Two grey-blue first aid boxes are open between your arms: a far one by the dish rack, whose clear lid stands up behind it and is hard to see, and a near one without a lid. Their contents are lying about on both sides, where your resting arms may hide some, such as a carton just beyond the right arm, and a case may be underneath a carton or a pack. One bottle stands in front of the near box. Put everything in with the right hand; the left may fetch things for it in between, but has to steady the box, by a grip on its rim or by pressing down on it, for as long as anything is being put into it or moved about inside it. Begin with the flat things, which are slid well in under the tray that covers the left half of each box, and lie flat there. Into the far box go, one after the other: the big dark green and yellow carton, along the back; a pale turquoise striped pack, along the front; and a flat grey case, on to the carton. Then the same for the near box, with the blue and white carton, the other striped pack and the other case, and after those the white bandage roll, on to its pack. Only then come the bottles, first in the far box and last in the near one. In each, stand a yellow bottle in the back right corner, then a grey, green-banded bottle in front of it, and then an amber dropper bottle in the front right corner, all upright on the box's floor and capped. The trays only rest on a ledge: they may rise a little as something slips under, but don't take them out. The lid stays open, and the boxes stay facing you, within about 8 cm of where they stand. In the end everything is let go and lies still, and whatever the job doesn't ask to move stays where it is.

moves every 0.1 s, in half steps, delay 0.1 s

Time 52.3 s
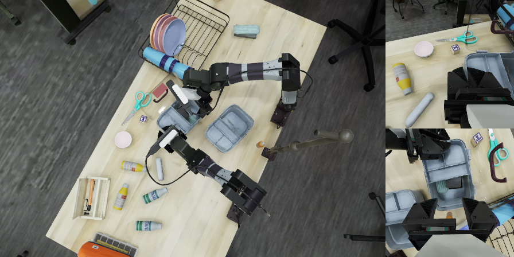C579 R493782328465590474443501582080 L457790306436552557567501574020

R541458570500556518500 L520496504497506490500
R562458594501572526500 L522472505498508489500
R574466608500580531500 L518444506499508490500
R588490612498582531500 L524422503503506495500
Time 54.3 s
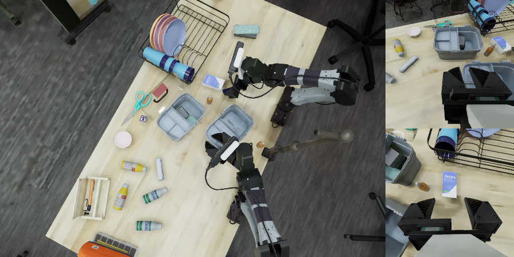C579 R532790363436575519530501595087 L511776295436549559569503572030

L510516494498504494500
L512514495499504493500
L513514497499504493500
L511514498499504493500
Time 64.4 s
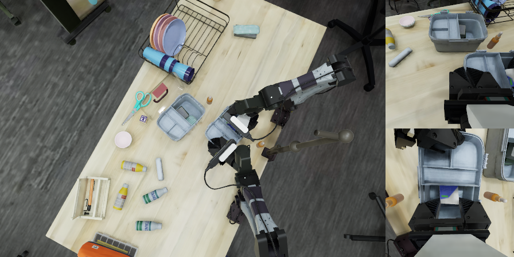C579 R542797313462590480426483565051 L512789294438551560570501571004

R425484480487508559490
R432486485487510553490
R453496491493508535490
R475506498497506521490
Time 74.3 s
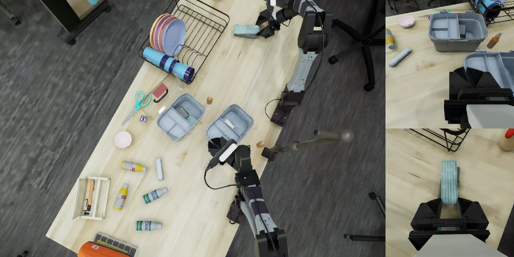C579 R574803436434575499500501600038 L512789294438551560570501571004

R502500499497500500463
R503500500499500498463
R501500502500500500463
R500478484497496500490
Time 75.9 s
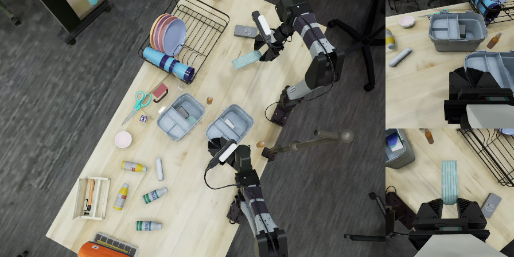C579 R565773382454586479462503593038 L512789294438551560570501571004

R493474329491488468490
R494482339493492467490
R495488349497496466490
R497494371501498467490
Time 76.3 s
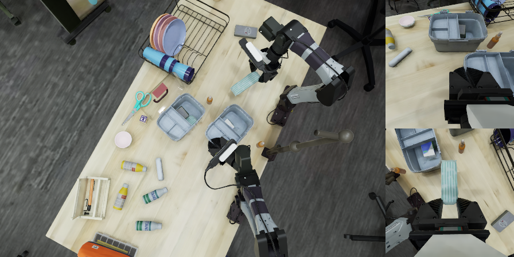C579 R560767354471591470447510584038 L512789294438551560570501571004

R496498388507496468490
R494502410512498471490
R489502423516498473490
R486502446514496483490
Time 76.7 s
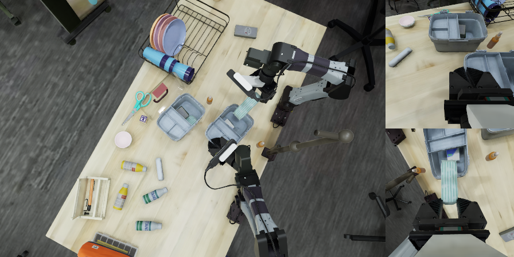C579 R560767332492595469438520576038 L512789294438551560570501571004

R485502461511492491490
R489498484508498501490
R490494498507500508490
R490492506505502509490
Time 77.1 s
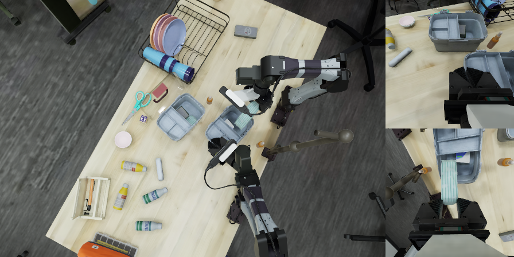C579 R559769324504596472436523573038 L512789294438551560570501571004

R490492506503502510490
R490492506503502510490
R490492506503502510490
R490492506503500510490
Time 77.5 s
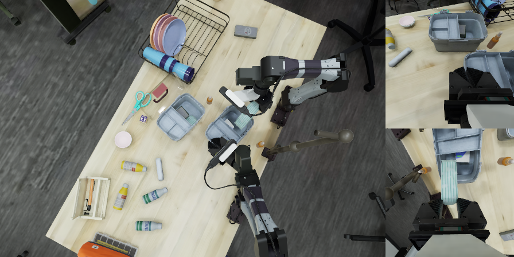C579 R559769325503596473437523574038 L512789294438551560570501571004

R490492503502500509490
R491494502501500507490
R493498501
hold
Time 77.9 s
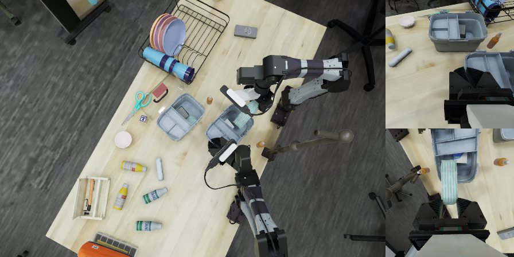C579 R558768325500597474436520574038 L512789294438551560570501571004

hold
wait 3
R504510499499502496490
R506518498496506493490
R509534492494512484490
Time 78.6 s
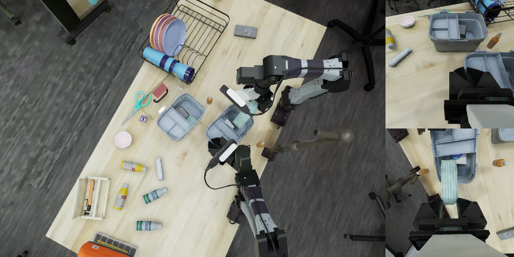C579 R558768325499597474436519574038 L512789294438551560570501571004

R514548488494516474490
R513554478491520468490
R507554471487524466490
R500550460485526468490
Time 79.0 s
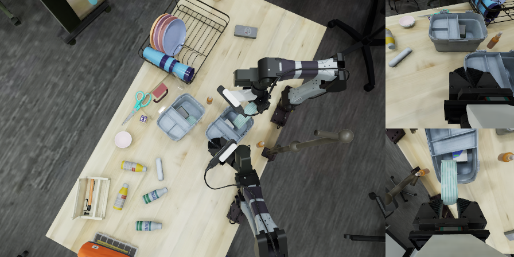C579 R558773325506596473444525579038 L512789294438551560570501571004

R498546452485524470490
R494542447484522475490
R491540447482522476490
R489538447482522479490
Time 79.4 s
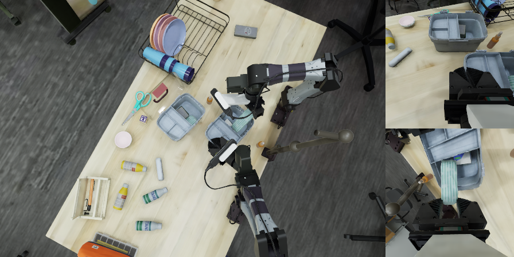C579 R557779320514594468456535583038 L512789294438551560570501571004

R484538445480522483490
R482538445480520486490
R477536446478520490490
R485532455481514490490
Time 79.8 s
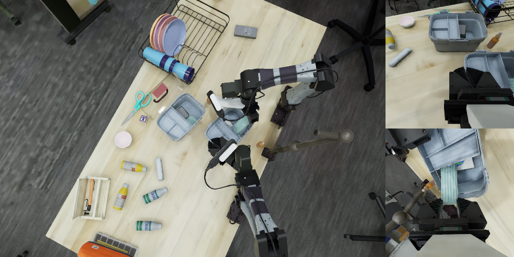C579 R554784315517591462467542585038 L512789294438551560570501571004

R498534467485508489490
R499536480492496497490
R492540488495488504490
R488542495499482511490
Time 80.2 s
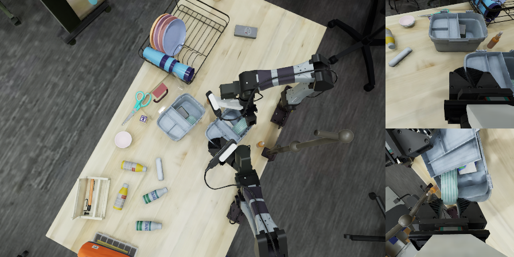C579 R553785312516589457471546584038 L512789294438551560570501571004

R483544499502478517490
R481546503503474521490
R477544507505474525490
R474544506505476527490
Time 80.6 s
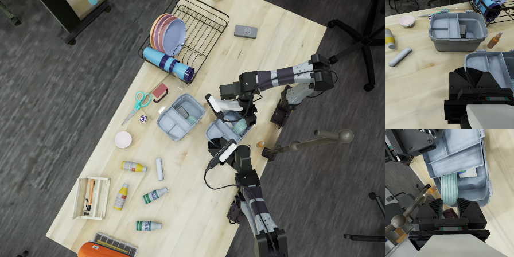C579 R552787312513589457461545580038 L512790294438551560570501571004

R470542505503478529490
R469542495498486525490
R469540485493492522490
R471540475487498516490
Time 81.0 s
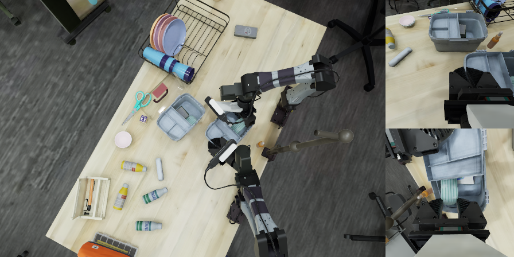C579 R548790311504589456448540576038 L512790294438551560570501571004

R471540469485500513490
R473540468484500511490
R473540465482500510490
R488540471486500502490
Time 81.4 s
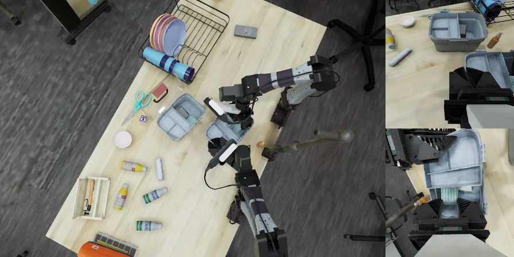C579 R544793308498587450445540573038 L512790294438551560570501571004

R503540479490500495490
R512534487495500491490
R516530491498500489490
R518528493498500489490
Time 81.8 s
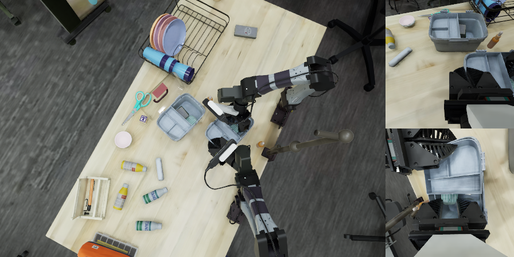C579 R542795306495584446444542571038 L512790294438551560570501571004

R519528494498500489490
R519528494499500490490
R519528494499500490490
R517526496501500489490
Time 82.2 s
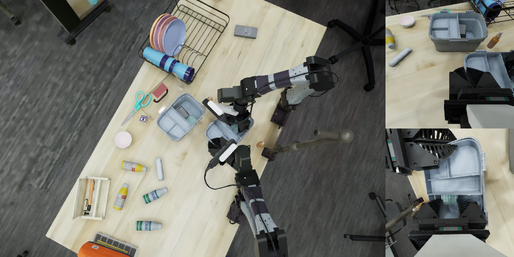C579 R542796306495584445444543571038 L512790294438551560570501571004

R517522498501500489490
R517520498502500490490
R516516500502500490490
R516516500503500492490
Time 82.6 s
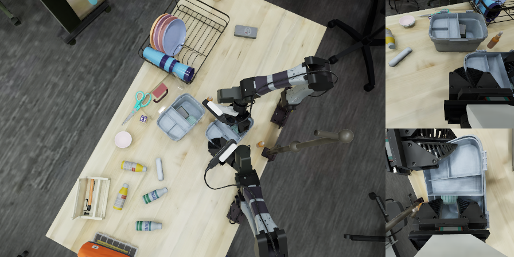C579 R542797305496583445444544571038 L512790294438551560570501571004

R514514501503500492490
R511510501503500495490
R508506503
R505504503
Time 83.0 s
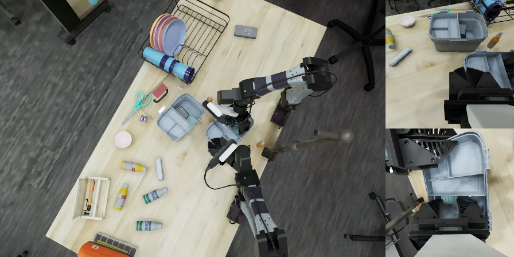C579 R543798305498583445445545571038 L512790294438551560570501571004

R504504505
R504502505
R504502505
R504502505
R503500503
R503500503
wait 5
R501502510508500503490
R500504518515498508490
R502504527523496515490
R503504534530494519490
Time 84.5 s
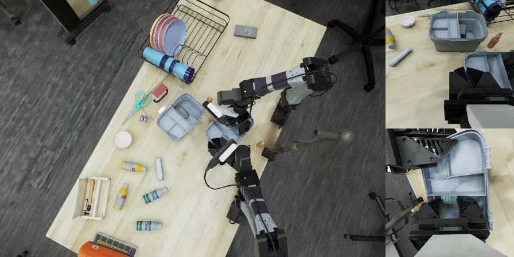C579 R543799305497585447444543571038 L512790294438551560570501571004

R505502540535494523490
R504502544538494523490
R506500550538494520490
R507498554541494517490
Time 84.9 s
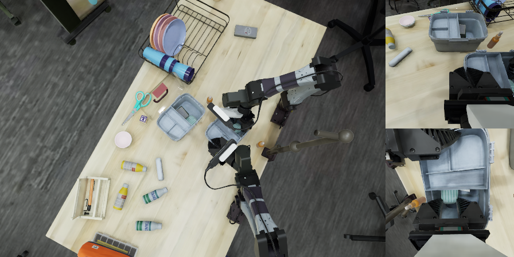C579 R545799309490591460437525574038 L512790294438551560570501571004

R513494558543494510490
R517492559544496505490
R520486557543496495490
R521478558542498488490
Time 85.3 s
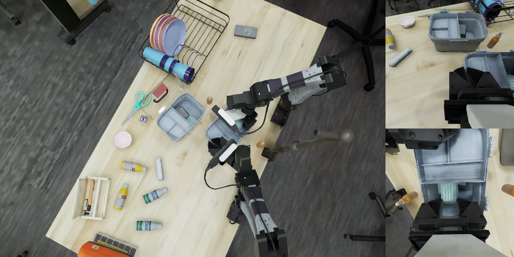C579 R547798313488596473434512574038 L512789294438551560570501571004

R517470557543500482490
R514468551539502477490
R512468545536502474490
R513466539533504474490
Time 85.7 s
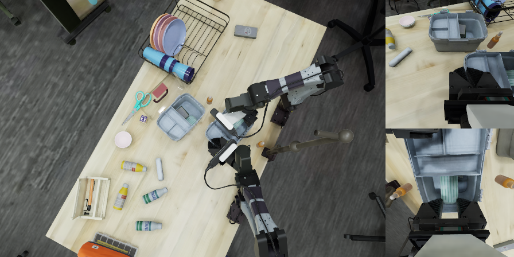C579 R548795319497599490433505574038 L512789294438551560570501571004

R511462538532504473490
R511460535532506473490
R516454537532506470490
R521448540534508469490
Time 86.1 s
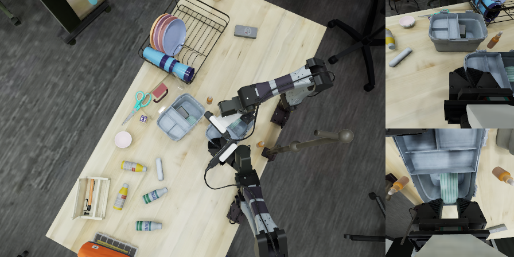C579 R548791322511599504434504575038 L512789294438551560570502571004

R519444541527506477490
R517442541522502486490
R521446540510498505490
R521452534498496520490
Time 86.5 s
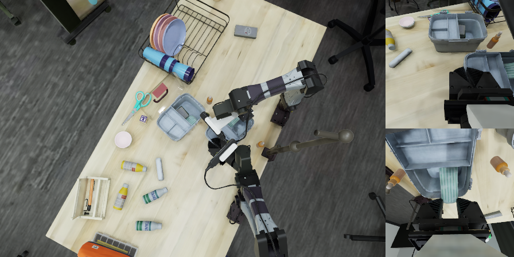C579 R549785326522596516436502577038 L512789294438551560571502571004

R532454531487494534490
R542456527481492545490
R549460524477488546490
R547464518474486543490
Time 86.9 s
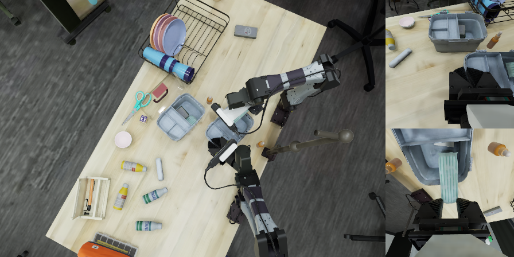C579 R558781332509599512435496576038 L512789294438551560571502571004

R538470523473482536490
R533474530472478529490
R512482545474490528490
R491488555474500528490
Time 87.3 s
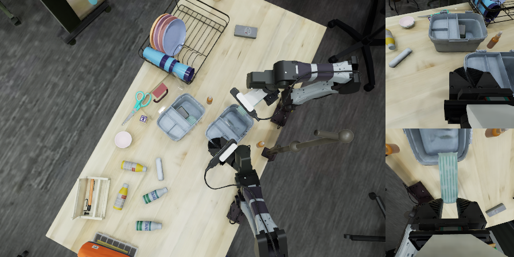C579 R568777341496600504437494577038 L512789294438551560570502571004

R448502571474514541490
R410514585475522551490
R385544599483528560490
R371566611494530563490
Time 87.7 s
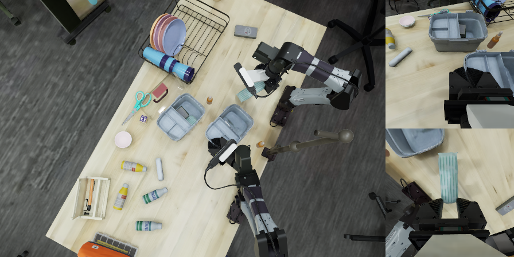C579 R569782355490599493455502589038 L512789294438551560570501571004

R394586585500522555490
R414590563506514547490
R433574539507504539490
R444558524506500532490
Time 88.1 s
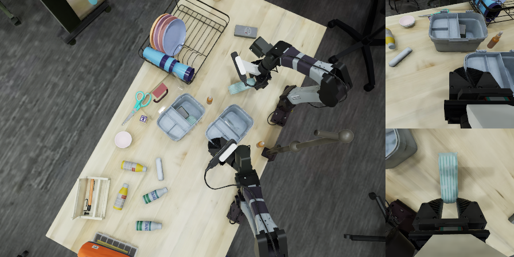C579 R565801363481597488469506595038 L512790294438551560570501571004

R446528520506498529490
R453512516504498526490
R459502517505498522490
R462498517507498520490
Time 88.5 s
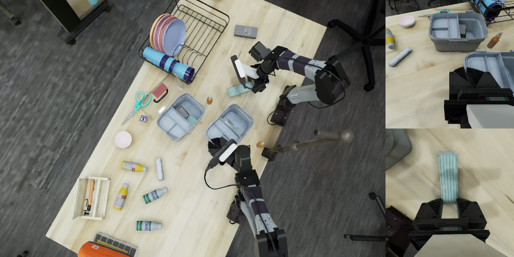C579 R564809362478596486471507595038 L512790294438551560570501571004

R462496517508498519490
R462496517508498519490
R462494517507496520490
R462494517508496519490
R462494517508496519490
R462494517508498519490
R462494517507498520490
R462494517507498520490
R462496517508496519490
R462496517507498518490
R462494517506498519490
R500500500500500500490
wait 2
R496500501
R496500501500500503527
R496500501500500503527
R496500501500500503524
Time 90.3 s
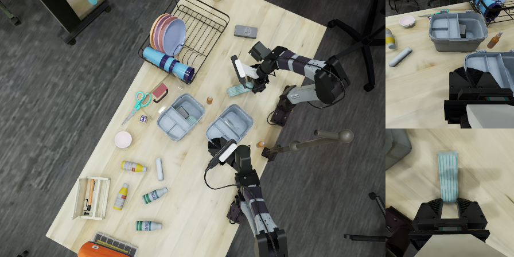C579 R565810362479597485471508595051 L512790294438551560570501571004

R484492506502500509500
R484492506502500509500
R484492506502500509500
R484492506502500509500
R484492506502500509500
R492480497498500504500
R499468490494500502500
R501444489
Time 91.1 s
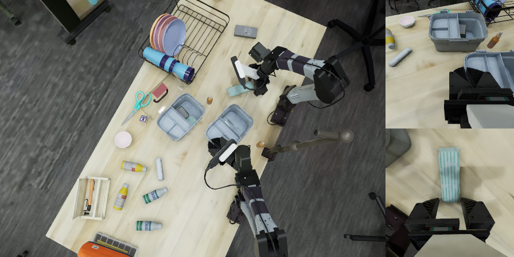C579 R566810361481597484471510595063 L512790294438551560570501571004

R492422494
R474404501505500512500
R464398504507500515500
R455400478509502516500
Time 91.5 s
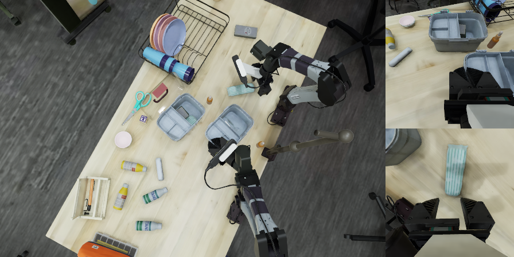C579 R568800359486597482471513595063 L512789294438551560570501571004

R447404456510504518500
R432406427511500525500
R419406411509498532500
R405414395504494539500
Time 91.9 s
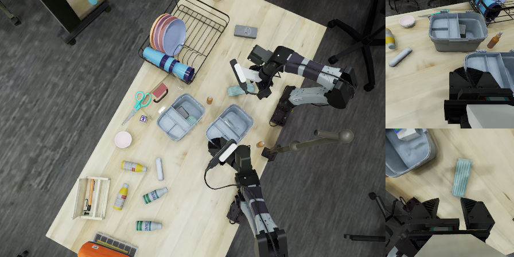C579 R563791350484598486465508593063 L512789294438551560570501571004

R396420384499492545500
R397432380492490546500
R396436381486486549500
R402446397482488547500
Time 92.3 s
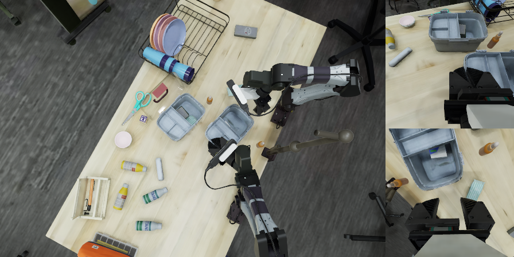C579 R556786331478596485451503587063 L512789294438551560570501571004

R408456408480488544500
R429470432482492534500
R450484451487494525500
R461482467488496520500
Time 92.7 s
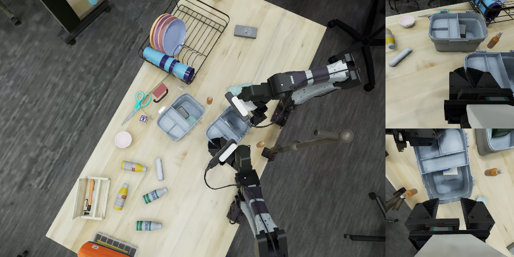C579 R551785319472594480444501583063 L512789294438551560570501571004

R461474476488498520500
R458466478488498523500
R458466478488498523500
R459466480488498523500
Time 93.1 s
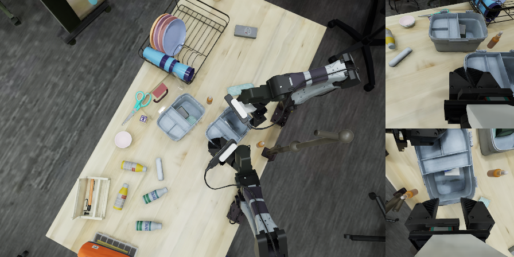C579 R551786318472594479444502583063 L512789294438551560570501571004

R461466478490498522500
R465468480488498520500
R472472482490498516500
R478476487492498512500
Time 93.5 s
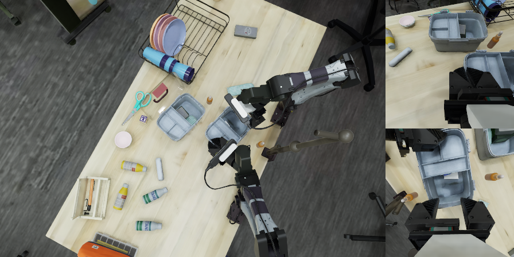C579 R548784317467591477443500582063 L512789294438551560570501571004

R487484490495498507500
R490488495
R493490498
R494492500
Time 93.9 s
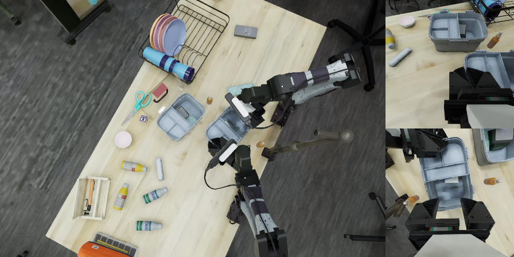C579 R546783316465590474443501582063 L512789294438551560570501571004

R498498501
hold
R503504503
R501504502
R501504502
R501504502
hold
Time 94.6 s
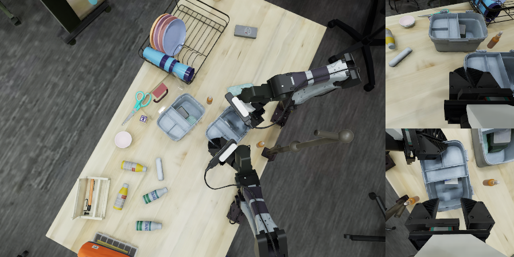C579 R546782316464590474443501582063 L512789294438551560570501571004

hold
hold
R503502500500500500460
R503500500500500500460
R501500502500500500460
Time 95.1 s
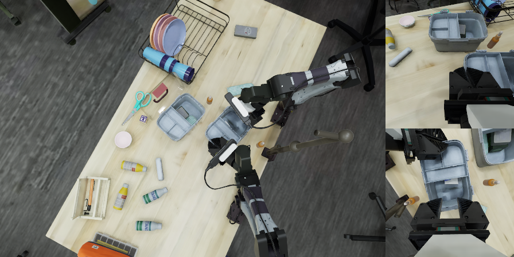C579 R546782316464590474443501582024 L512789294438551560570501571004

R501500502500500500476
R503500500500500500488
hold
hold
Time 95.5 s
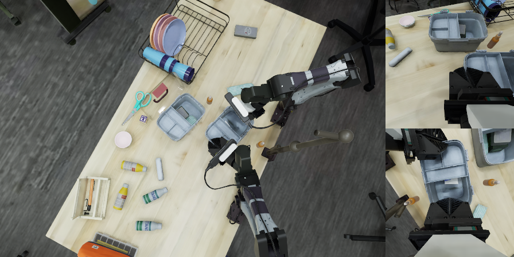C579 R546782316464590474443501582000 L512789294438551560570501571004

hold
R502512499508500493500
R502522499512498487500
R488536486512494487500
R473542478511492491500
R468550478509494498500
R465556480507496502500
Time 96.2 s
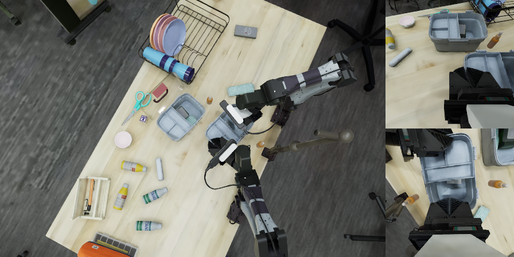C579 R545789312473594477438501578000 L512789294438551560570501571004

R470566486
R479578491504500499500
R486578493506500498500
R486572493506500498500
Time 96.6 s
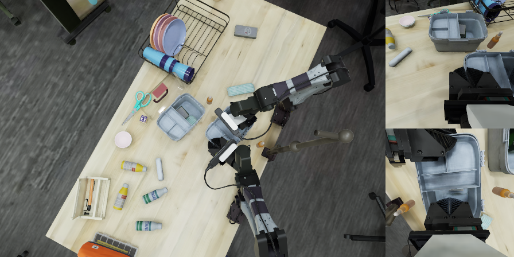C579 R542798311474594478437500577000 L512789294438551560570501571004

R496558495505500496500
R506548500505502493500
R493528495500502503500
R480516486493502511500
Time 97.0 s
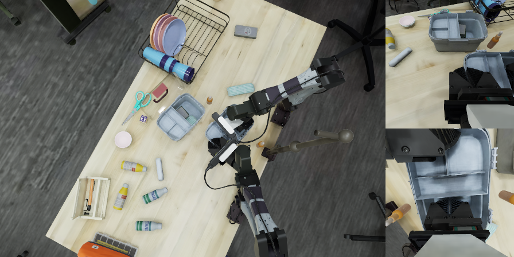C579 R541805310477595479436501577000 L512789294438551560570501571004

R476510481487500516500
R476508478483496517500
R482508476482492516500
R485504476479486515500
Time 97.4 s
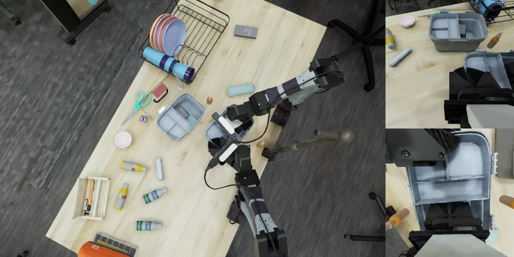C579 R539807308471592475435501576000 L512789294438551560570501571004

R483500480480484514500
R483496483480482514500
R485498489486488512500
R491502492489492509500
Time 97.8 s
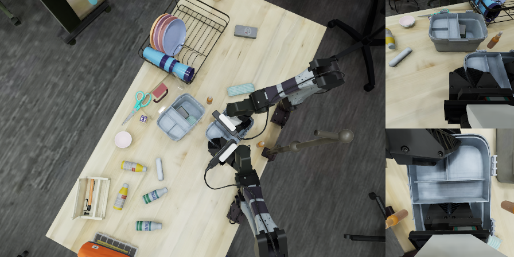C579 R537807307469589466432504573000 L512789294438551560570501571004

R483502499496500511500
R473500505500506516500
R467496507504508520500
R462494511510512523500
